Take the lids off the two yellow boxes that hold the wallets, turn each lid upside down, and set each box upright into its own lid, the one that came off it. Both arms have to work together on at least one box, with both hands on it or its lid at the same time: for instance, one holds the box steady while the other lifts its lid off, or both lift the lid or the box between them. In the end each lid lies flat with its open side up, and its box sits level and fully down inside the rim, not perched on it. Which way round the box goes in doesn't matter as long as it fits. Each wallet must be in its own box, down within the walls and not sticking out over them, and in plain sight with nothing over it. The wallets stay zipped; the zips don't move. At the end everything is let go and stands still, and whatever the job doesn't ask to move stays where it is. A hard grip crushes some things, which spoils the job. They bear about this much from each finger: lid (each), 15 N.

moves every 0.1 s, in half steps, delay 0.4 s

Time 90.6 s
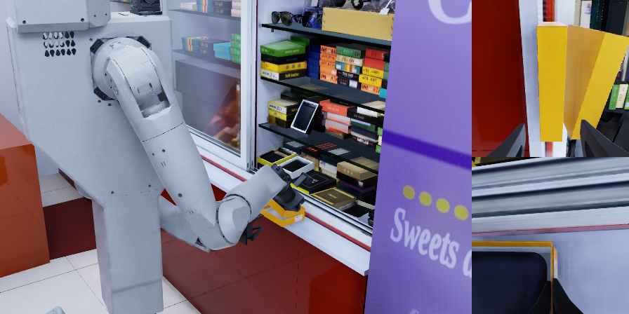C520 R554706685543577547555519419001e484659561 L522714681580500561500400501042e381667655 E500547

R495514493499500484500
R492516494496500485500
R493516492495502484500
R493514496495502484500
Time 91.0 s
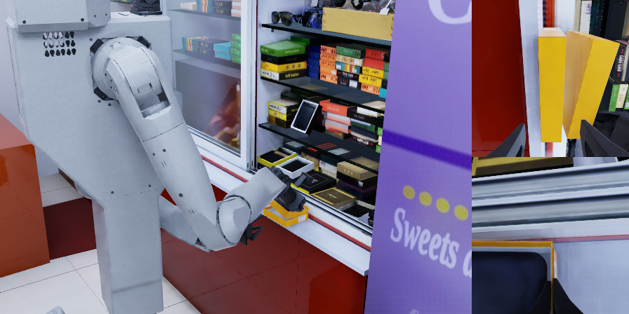C520 R556706684550572547555515418001e484659560 L522714681580500561500400501042e381667655 E500547

R492514498496500487500
R492512498496498489500e480508504
R492510498496500491500e478510504
R487512500
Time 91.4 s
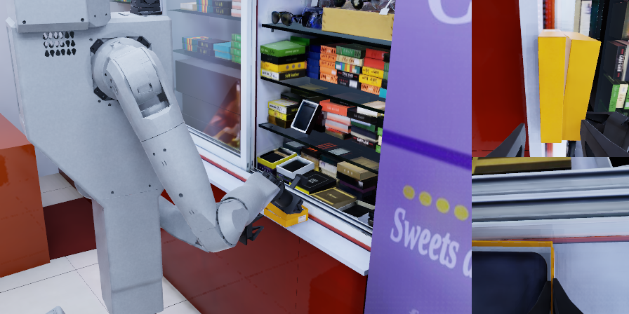C520 R556707684559566546556507417001e483659559 L522714681580500561500400501042e381667655 E500547

R490508502
R495502502
R497502501
R497502501
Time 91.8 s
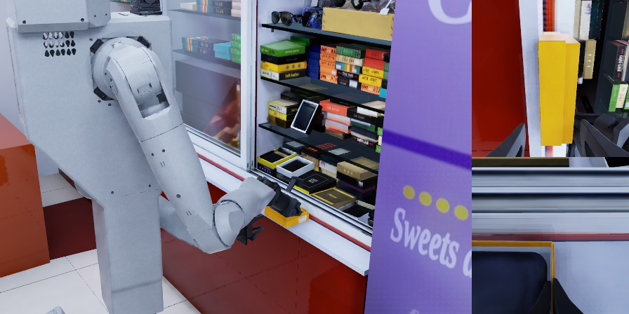C520 R555710683564563543556500417001e480660560 L522714681580500561500400501042e381667655 E500547

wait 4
R498500499501500498507
R498500499501500498507
R500500500500500500506
hold
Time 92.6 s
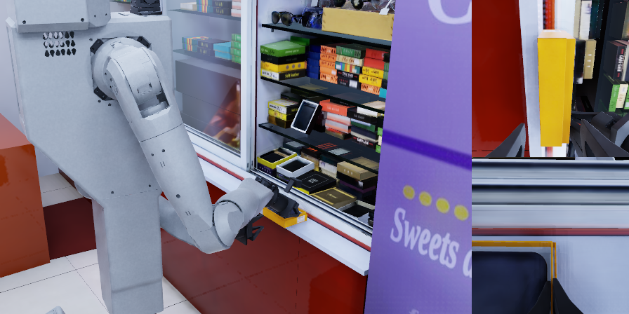C520 R554710683564563543556500417001e480660560 L522714681580500561500400501042e381667655 E500547

hold
hold
R500492500
R501482498
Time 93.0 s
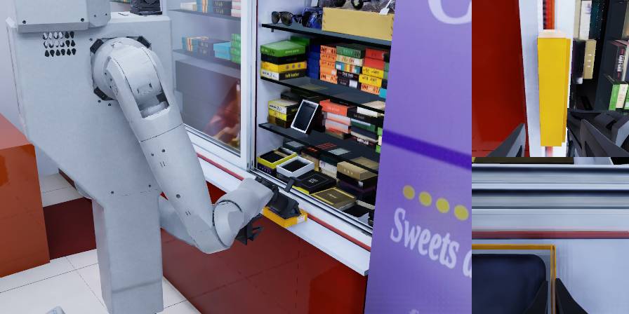C520 R554710683565562544556500417006e480660560 L522714681580500561500400501042e381667655 E500547

R499464497 L497500501
R500454491 L493500501
R496452473e480506477 L484500501
R496474476e479508480 L487502500e488500505
R487484469 L484504501
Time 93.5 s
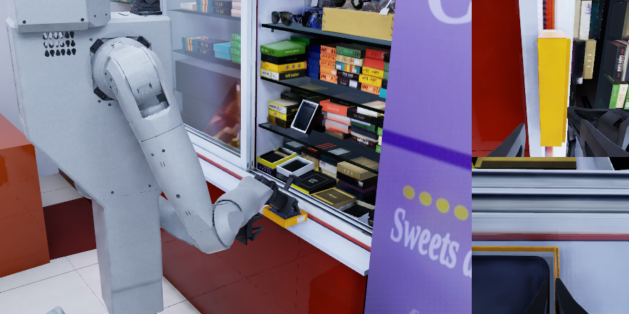C520 R553707684565562544556500417006e479660560 L522714681580500561500400501042e381667655 E500547

R477484453497498501537 L479502503
R478474433498500499537 L472500502
R488490447497500501523e471506459 L478504500e480496490
R490492448497500501505e465506462 L478504500e480496490
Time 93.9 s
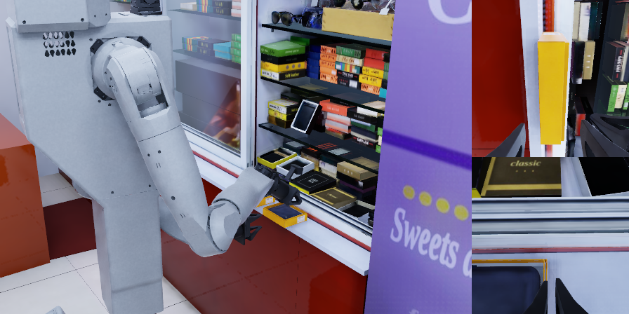C520 R554697681565561544555501417006e477661556 L520714681580501561500400501042e379667656 E500547

R479486453 L479500501
R474482458 L484498496
R487496471e483500476 L492498498e491498513
R493496474e482502482 L491500500
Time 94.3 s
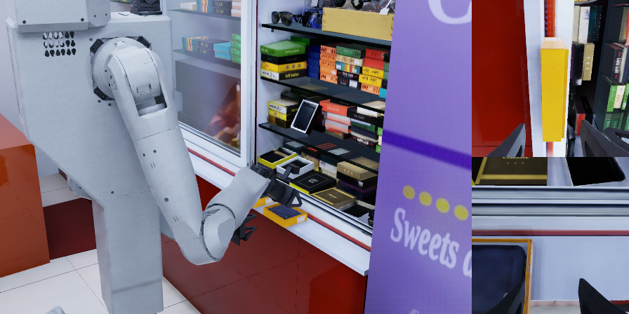C520 R552693671565562543555500417042e474661547 L516715682579501561500400501042e375666656 E500547

R494492472 L490500502
R488492474 L489498504
R493496474 L492498503
R496498478 L490502502
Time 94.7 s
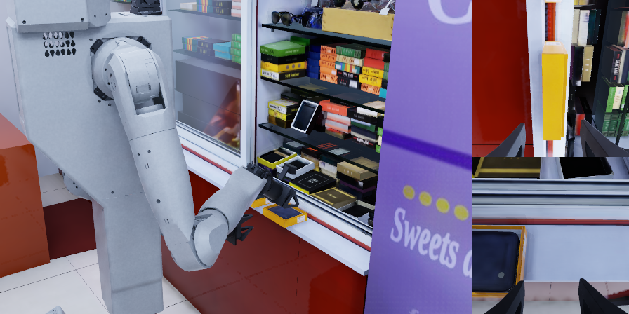C520 R548691664565562544556500417042e470662541 L513715681580501560500400501042e373666656 E500547

R499496484e480504495 L492502503
R500498491e482504500 L496500503e498500508
R493502492 L496500503
R487498494 L496500504
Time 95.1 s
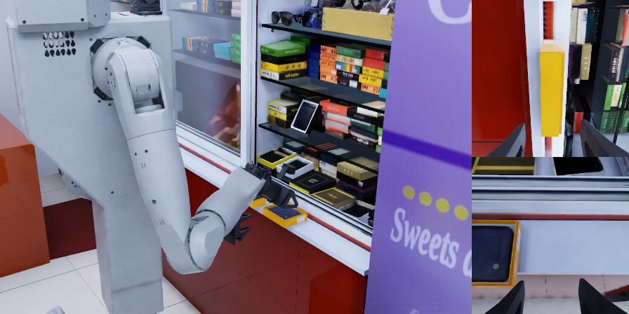C520 R546689661565562544556500417042e467662538 L512714681580500560500400501042e371665657 E500547

R492496489 L495500502
R496498487
R499502488
R498502495e491502500
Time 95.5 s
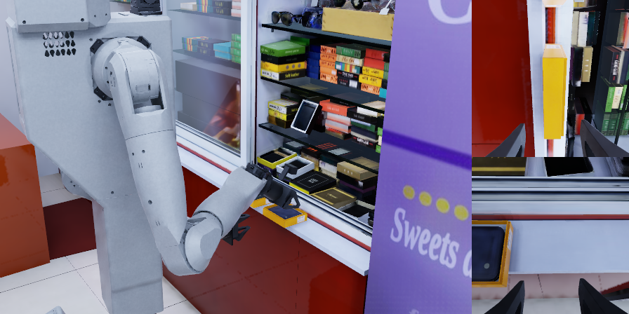C520 R547687658565562543555500417042e465662537 L510715682580501561500400501042e370665657 E500547

R499502497e490502502
hold
hold
hold
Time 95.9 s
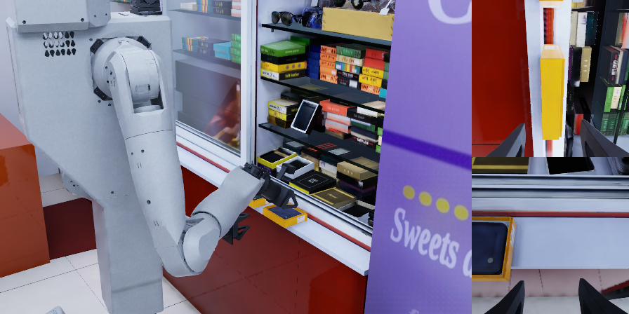C520 R545687657565562544556500417042e464662535 L510714682580500561500400501042e370665658 E500547

hold
hold
hold
hold
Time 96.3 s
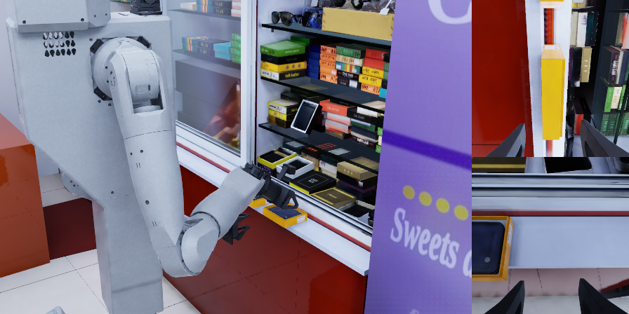C520 R546687656565562543556500417042e463662535 L510714682580500561500400501042e370665658 E500547

hold
hold
hold
hold
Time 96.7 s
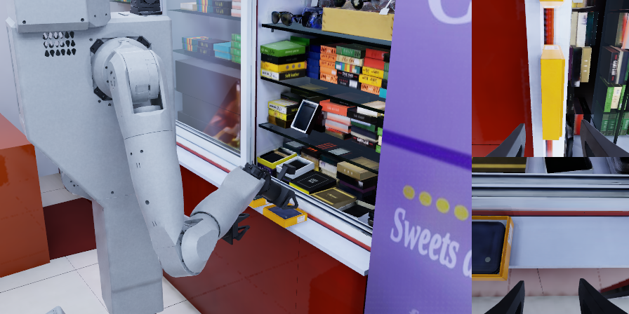C520 R546687656565562543556500417042e463662535 L510714682580500561500400501042e370665658 E500547

hold
hold
hold
